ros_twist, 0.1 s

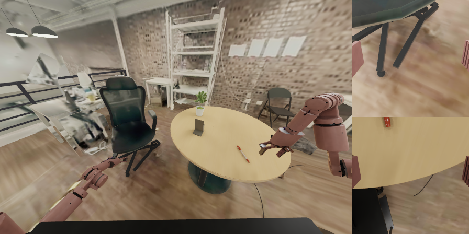R 413 -529 138, 10 -2 -100, -16 -99 0, 81. L 589 444 -106, 76 1 -65, 0 -100 -2, 81. Base. Camera 54 1 611, 86 -1 -52, -1 -100 0

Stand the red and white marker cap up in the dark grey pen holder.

right_twist: {linear: {x: 0.000, y: 0.000, z: 0.000}, angular: {x: 0.00, y: 0.00, z: 0.00}}
right_gripper: {position: 0.081}
left_twist: {linear: {x: 0.000, y: 0.000, z: 0.000}, angular: {x: 0.00, y: 0.00, z: 0.00}}
left_gripper: {position: 0.081}
cmd_vel: {linear: {x: 0.047, y: -0.014}, angular: {z: 0.08}}
